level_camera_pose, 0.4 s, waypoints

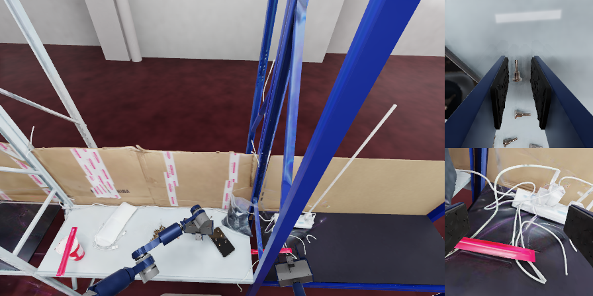R 349 1154 428, 2 37 93, 96 -27 9, 86. L -93 1247 523, 2 100 0, -100 2 8, 19. Camera 1281, 2 71 70, 100 -2 0
R587788357502537593596473509086 L477812381502600500400502508019

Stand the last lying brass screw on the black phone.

L478817381503600500400503502018
